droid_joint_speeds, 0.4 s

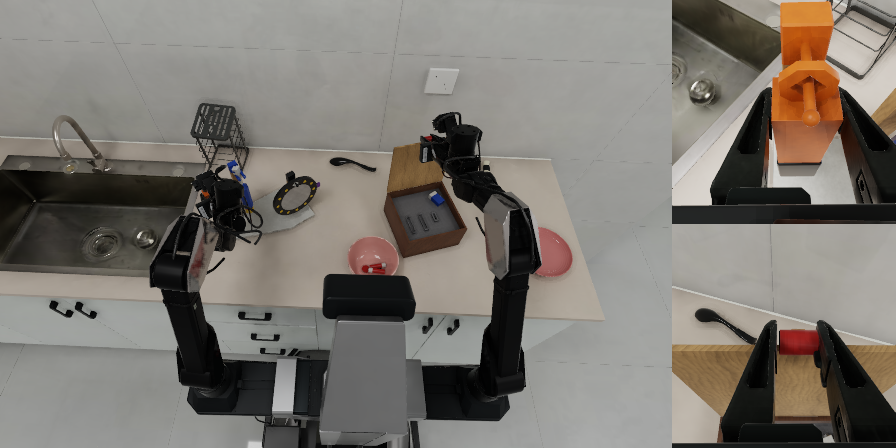R joints 13 127 -101 -5 4 -3, 579 -200 298, 90 26 -34, 28 -96 1, 22. L joints -7 110 -47 -36 39 -17, 445 390 203, 75 54 -37, 58 -81 -1, 34. Camera -172 47 1051, 53 0 -85, 2 -100 2

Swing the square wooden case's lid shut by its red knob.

[-0.01, -0.37, 0.55, -0.06, 0.01, -0.01, 1.00, -0.02, 0.04, 0.07, -0.18, 0.04, 0.05, 1.00]
